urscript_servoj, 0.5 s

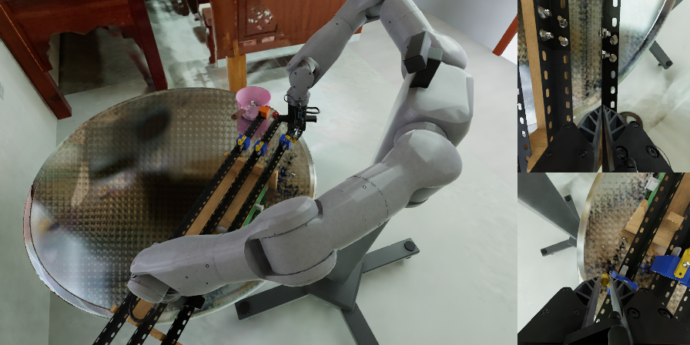R joints 25 -49 -55 -109 39 15 42, 333 -141 143, -7 19 -98, 91 40 1, 11. L joints -11 -31 61 -55 -32 -18 -55, 389 527 103, -1 -6 -100, -100 -2 1, 2. Camera 120 640 940, 26 -56 -78, -91 -42 0
servoj([0.4306, -0.8532, -0.9557, -1.8958, 0.6768, 0.2540, 0.7256]) # right
rq_move(222) # right
servoj([-0.1981, -0.5454, 1.0607, -0.9520, -0.5554, -0.3151, -0.9589]) # left
rq_move(249) # left

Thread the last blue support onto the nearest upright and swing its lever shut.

servoj([0.3613, -0.9857, -0.8535, -1.8735, 0.7760, 0.3553, 0.6820]) # right
rq_move(255) # right
rq_move(255) # left
